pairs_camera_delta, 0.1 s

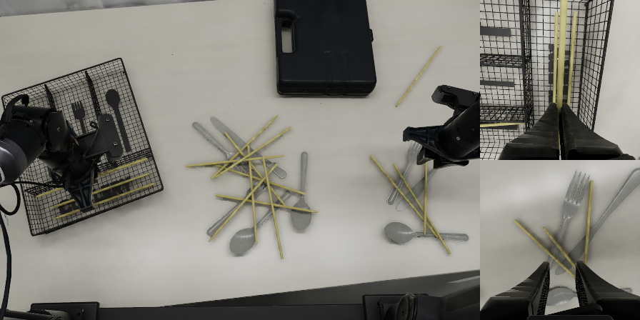R 356 -2 808, -11 38 92, 98 22 3, 25. L -274 33 789, 1 34 94, 36 87 -32, 3. Camera 849, 2 -37 -93

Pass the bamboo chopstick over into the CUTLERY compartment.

R: position x=+24 y=-4 z=+3 rotation rx=+0.9 ry=+4.1 rz=-0.5 grip=+1 | L: position x=-6 y=+2 z=+3 rotation rx=-0.8 ry=-1.1 rz=+0.5 grip=-3
